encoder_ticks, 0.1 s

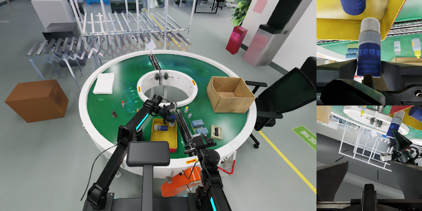R joints -1 29 9 13 -8 -21, 281 -244 202, 98 9 -15, -14 94 -32, 75. L joints -28 159 154 -53 47 48, 485 -144 113, -1 -81 -58, 100 -1 -1, 39. Camera -124 -8 870, 69 -3 -72, -1 -100 3
2033,2378,2150,2194,1957,1811,75,1732,3853,3804,1440,2588,2597,39

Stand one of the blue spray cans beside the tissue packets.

2024,2504,2215,2183,1869,1512,64,1756,3863,3866,1379,2657,2509,24
